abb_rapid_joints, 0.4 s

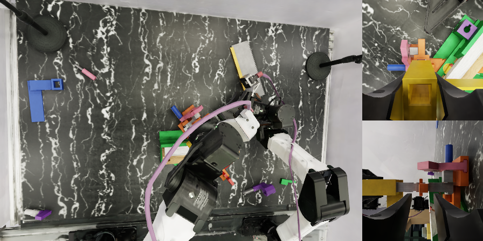R joints 8 140 74 65 -69 89, 446 -63 84, 20 98 -1, 1 -1 -100, 32. L joints -34 114 108 -46 11 14, 405 8 181, 41 -50 -77, -78 -63 0, 30. Camera 458 179 723, -6 -18 -98, 2 -98 18
T_ROB_R: MoveAbsJ [8.4,139.5,73.6,64.9,-69.3,88.5], vmax, fine, tool0;
T_ROB_R: g_MoveTo 32.0;
T_ROB_L: MoveAbsJ [-33.5,113.9,108.4,-45.9,10.5,14.2], vmax, fine, tool0;
T_ROB_L: g_MoveTo 29.9;

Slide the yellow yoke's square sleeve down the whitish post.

T_ROB_L: MoveAbsJ [-33.4,113.2,104.7,-42.6,10.5,14.2], vmax, fine, tool0;
T_ROB_L: g_MoveTo 0.0;
